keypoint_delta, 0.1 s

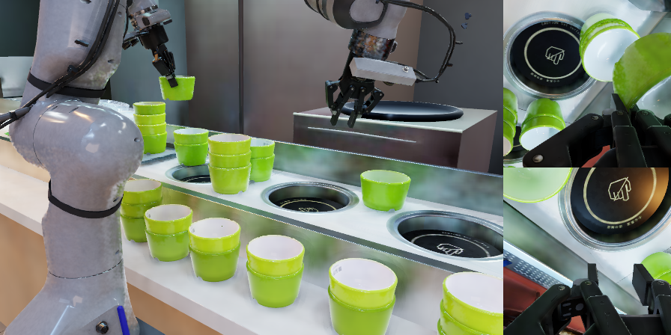R 218 158 992, -20 93 31, -98 -15 -16, 40. L -236 88 1283, 34 94 11, 10 -16 98, 6. Camera 345, 0 27 96, 100 0 0

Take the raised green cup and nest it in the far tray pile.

R532523473505499498512500515 L475497525499500500504498512
